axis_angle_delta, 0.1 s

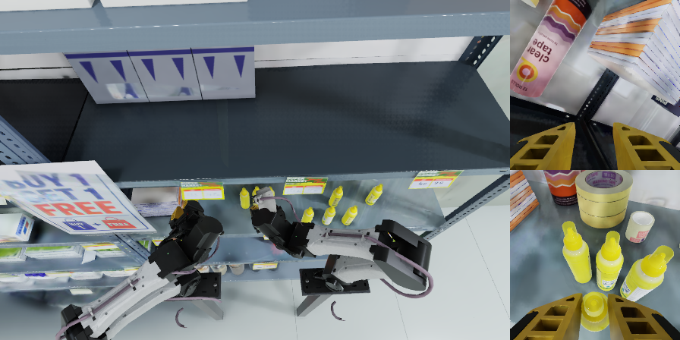R 218 -5 104, 79 32 -52, 37 -93 -1, 20. L 200 223 173, 91 32 -28, -42 72 -55, 31. Camera -183 16 984, 52 -1 -85, -4 -100 -1

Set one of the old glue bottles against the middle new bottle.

right position: 1.3 0.2 0.1; rotation: -0.59 -0.51 -0.62 2.1; gripper: 0.7
left position: 0.0 0.0 0.0
